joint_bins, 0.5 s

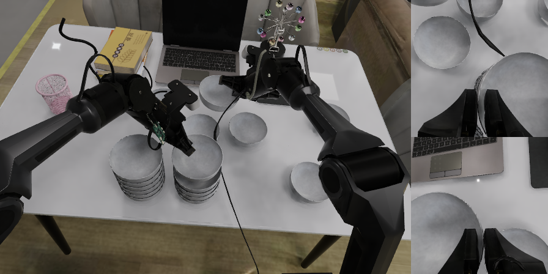R joints 15 119 -103 6 41 21, 513 -120 142, 50 23 -84, 0 -97 -26, 5. L joints -31 107 -86 -20 57 26, 337 24 160, 17 -43 -88, -79 -60 14, 7. Camera -9 1 691, 56 -5 -83, 2 -100 7

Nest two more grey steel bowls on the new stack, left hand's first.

128 128 129 130 128 127 0 128 130 128 128 129 133 0
